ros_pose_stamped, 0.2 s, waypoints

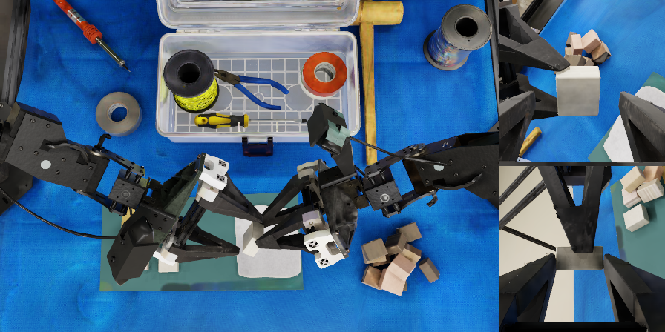R -117 -10 174, -33 88 -35, 71 -2 -71, 33. L -121 18 169, -34 -88 -33, -62 48 -63, 55. Camera -159 6 785, 20 1 -98, 1 -100 -1
right_pose: {position: {x: -0.1174, y: -0.0101, z: 0.1736}, orientation: {x: -0.706, y: -0.420, z: -0.101, w: 0.562}}
right_gripper: {position: 0.0327}
left_pose: {position: {x: -0.1207, y: 0.0180, z: 0.1687}, orientation: {x: 0.192, y: -0.794, z: 0.475, w: 0.329}}
left_gripper: {position: 0.0553}

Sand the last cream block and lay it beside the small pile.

right_pose: {position: {x: -0.1176, y: -0.0102, z: 0.1735}, orientation: {x: -0.706, y: -0.420, z: -0.100, w: 0.562}}
right_gripper: {position: 0.0001}
left_pose: {position: {x: -0.1214, y: 0.0173, z: 0.1671}, orientation: {x: 0.191, y: -0.794, z: 0.474, w: 0.331}}
left_gripper: {position: 0.0563}
